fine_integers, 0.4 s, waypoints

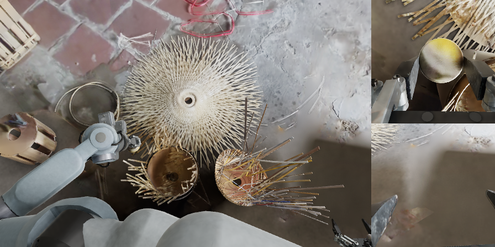R 300 -454 223, 76 29 -58, 37 -93 2, 101. L 262 347 217, 23 -1 -97, 55 -82 14, 49. Camera 96 63 1187, 31 13 -94, 37 -93 0
29985,-45412,22334,-26078,-5168,-13511,10140,26165,34742,21682,29093,9067,3349,4934

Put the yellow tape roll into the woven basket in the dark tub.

29985,-45412,22334,-26078,-5168,-13511,10140,21006,17854,23444,28318,7629,771,784
